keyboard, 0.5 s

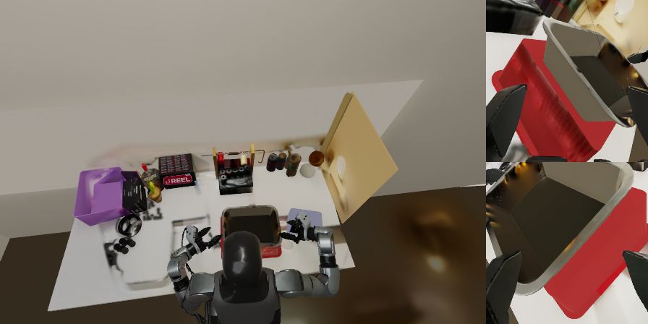R 201 1073 349, -81 48 32, 54 44 71, 82. L -100 1078 332, 74 18 64, 61 -58 -54, 82. Camera 1227, 2 84 54, 100 -2 0

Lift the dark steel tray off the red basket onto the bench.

R> s5 k1 q1 j1 L> d8 r3 s4 k2 l1
